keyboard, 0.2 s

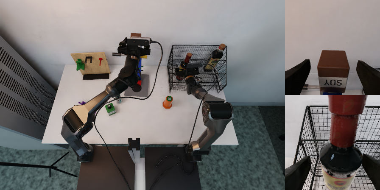R 281 781 609, -2 35 94, 100 -3 4, 91. L -23 521 551, 7 15 99, 100 1 -7, 80. Camera 965, 2 89 46, 100 -2 0

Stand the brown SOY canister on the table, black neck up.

L> f1 w6
